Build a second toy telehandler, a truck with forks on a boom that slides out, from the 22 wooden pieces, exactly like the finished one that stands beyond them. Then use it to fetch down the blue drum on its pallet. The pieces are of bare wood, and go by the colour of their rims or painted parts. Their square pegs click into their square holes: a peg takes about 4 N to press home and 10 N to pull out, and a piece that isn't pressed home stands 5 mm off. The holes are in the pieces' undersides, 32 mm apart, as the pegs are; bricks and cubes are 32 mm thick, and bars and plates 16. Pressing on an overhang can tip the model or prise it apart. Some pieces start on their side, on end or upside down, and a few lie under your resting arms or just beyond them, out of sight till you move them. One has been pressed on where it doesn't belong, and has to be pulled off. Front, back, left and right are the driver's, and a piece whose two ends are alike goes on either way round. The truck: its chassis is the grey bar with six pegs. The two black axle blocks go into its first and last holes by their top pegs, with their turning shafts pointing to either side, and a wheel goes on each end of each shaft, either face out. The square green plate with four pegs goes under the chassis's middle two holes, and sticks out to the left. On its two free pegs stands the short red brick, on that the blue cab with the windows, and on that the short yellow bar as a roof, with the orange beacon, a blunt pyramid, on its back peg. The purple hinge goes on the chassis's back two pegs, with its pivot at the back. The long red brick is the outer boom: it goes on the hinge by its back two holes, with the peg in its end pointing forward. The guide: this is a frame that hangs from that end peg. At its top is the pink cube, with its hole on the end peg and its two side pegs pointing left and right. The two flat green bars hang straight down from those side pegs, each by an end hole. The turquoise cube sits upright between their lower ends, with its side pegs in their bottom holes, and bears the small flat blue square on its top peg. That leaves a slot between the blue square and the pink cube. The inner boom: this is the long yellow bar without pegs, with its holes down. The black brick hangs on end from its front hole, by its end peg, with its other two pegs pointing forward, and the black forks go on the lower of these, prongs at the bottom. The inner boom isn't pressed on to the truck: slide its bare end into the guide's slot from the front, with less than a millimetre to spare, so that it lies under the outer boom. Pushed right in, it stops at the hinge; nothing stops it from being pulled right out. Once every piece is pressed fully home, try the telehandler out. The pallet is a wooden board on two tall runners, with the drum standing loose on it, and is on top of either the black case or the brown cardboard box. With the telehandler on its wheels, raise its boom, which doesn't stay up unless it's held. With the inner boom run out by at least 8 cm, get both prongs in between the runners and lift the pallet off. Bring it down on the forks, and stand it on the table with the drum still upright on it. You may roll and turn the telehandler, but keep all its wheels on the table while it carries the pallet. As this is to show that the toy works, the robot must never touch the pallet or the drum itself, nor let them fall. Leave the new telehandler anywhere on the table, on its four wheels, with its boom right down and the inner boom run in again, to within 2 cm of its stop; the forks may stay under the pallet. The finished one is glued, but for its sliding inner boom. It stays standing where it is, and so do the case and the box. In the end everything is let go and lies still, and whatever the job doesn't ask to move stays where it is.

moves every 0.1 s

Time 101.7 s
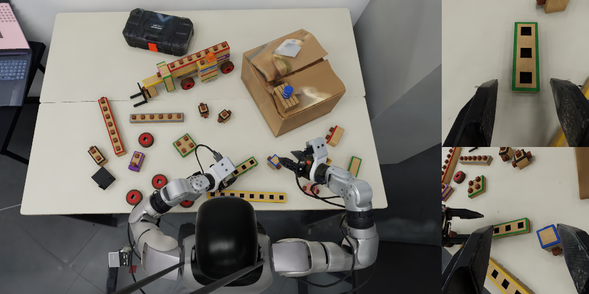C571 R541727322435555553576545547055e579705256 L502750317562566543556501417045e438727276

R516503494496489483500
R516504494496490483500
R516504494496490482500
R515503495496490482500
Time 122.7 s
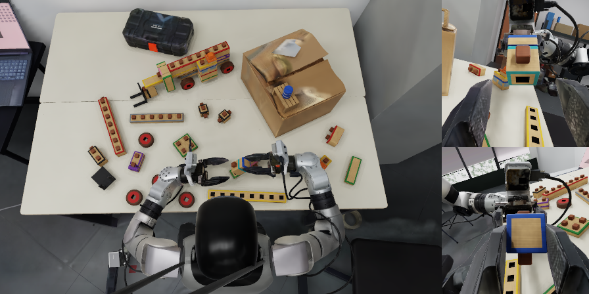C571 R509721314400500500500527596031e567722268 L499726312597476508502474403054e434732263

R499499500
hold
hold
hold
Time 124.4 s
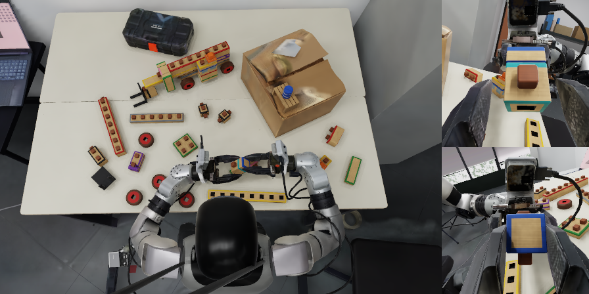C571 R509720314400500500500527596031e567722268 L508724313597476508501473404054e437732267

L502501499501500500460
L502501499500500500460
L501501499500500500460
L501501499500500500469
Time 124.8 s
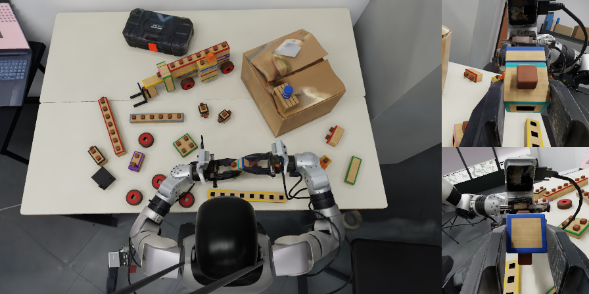C571 R509720314400500500500527596031e567722268 L508724313597476508501474404031e438733267

L501501499500500500469
L501501499500500500469
hold
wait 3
R500500499501500500516
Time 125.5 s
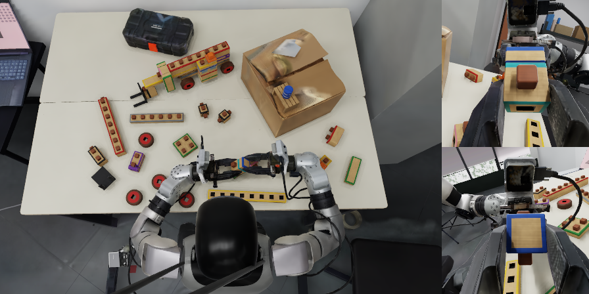C571 R509720314400500500500527596031e567722268 L508724313597476508502474403031e438733267

R500500500501500500516
R500499500501500500513
L498498502
L498498502
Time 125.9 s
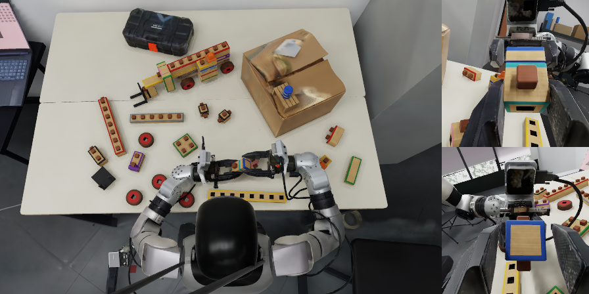C571 R509720314400500500499526597045e567722268 L509724313597476507501473404031e438733267

L498498502
L499499502
R500492503
R500483506499500500500
R500470506 L499506503500496507490
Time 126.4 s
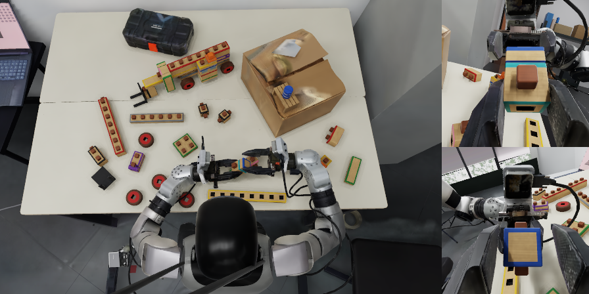C571 R509718315400501500500526597045e567721269 L509724313597476507501474403031e438733267

R500463504 L499512505501492514490
R500474501 L500514503501491518490
R500487500 L501515502500491518490
R500497500 L502515501500491519490
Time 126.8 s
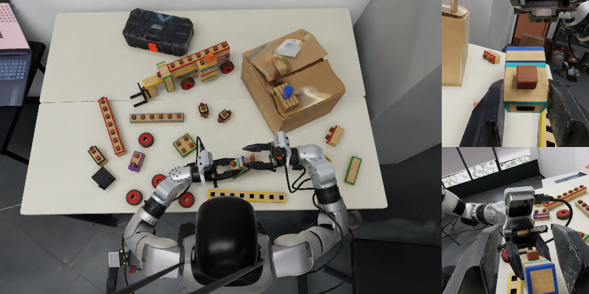C571 R508709316400500500500527596045e568718272 L508729316598496520518477404031e434730266

R500498500 L501515502500491519490
R500498500 L501515502500491519490
R500498500 L501515503500491519490
R500498500 L500517502500491519490
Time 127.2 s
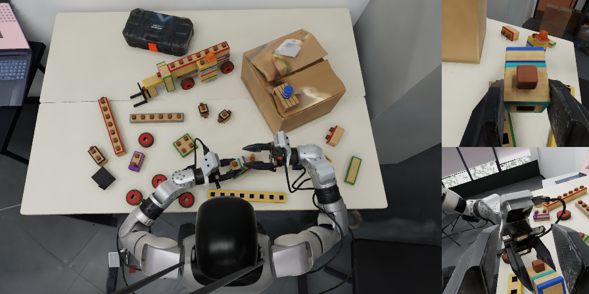C571 R508709316400500500500527596045e568718272 L508733317593518531534483407031e431728267

L499520503501490520490
L499523503501490519490
L499523503501491518490
L499518502500494513490
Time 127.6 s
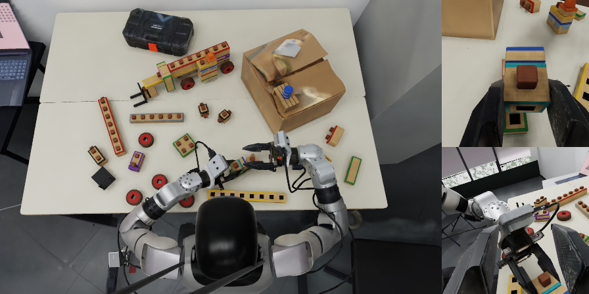C571 R508709316400500500499527596045e568717272 L507740318585535540545492411031e432727270

L499515501500496510490
L499513501500496508490
L500511500500497507490
L500510501500497506490
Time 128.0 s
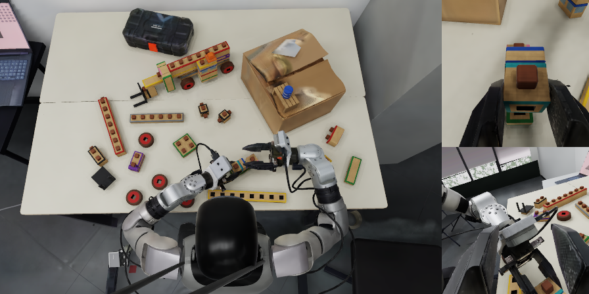C571 R508709317400500500499527596045e568717272 L507745319578545544551497414031e434728271

L500509501501498505490
L500509501501498505490
L499510502501497506490
L499507501500498504490
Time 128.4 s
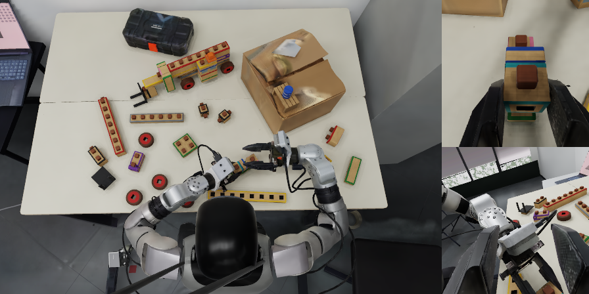C571 R508709317400500500499527596045e568717272 L507747319574549546553500415031e435728272

L499504501
L499502501
L499502501
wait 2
L499506500
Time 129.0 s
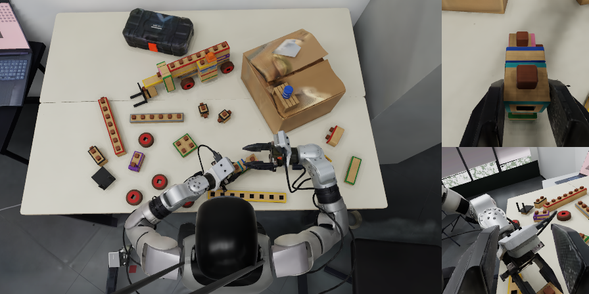C571 R508709317400500500499527596045e568717272 L507748319573550546553500415031e435728272

L499509500
L500509500
L500508500
L500506500
